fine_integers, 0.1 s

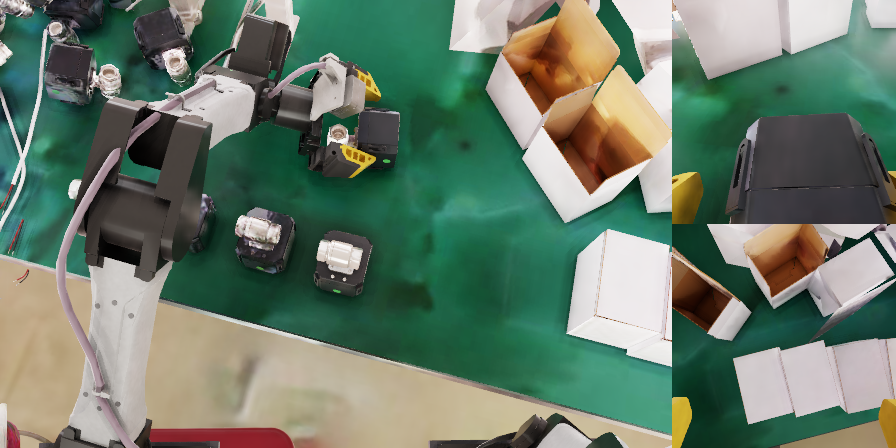R 217 -408 328, 43 -26 -87, -49 -87 1, 94. L 447 -61 47, -7 -94 -33, -99 9 -4, 90. Camera -11 4 864, 36 -2 -93, -1 -100 2
21734,-40772,32790,28068,-7354,7471,9363,44686,-6126,4690,13554,-15363,10113,9033

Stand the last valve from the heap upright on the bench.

21734,-40769,32777,28083,-7347,7455,9400,43972,-6119,4493,13825,-15161,9810,7946
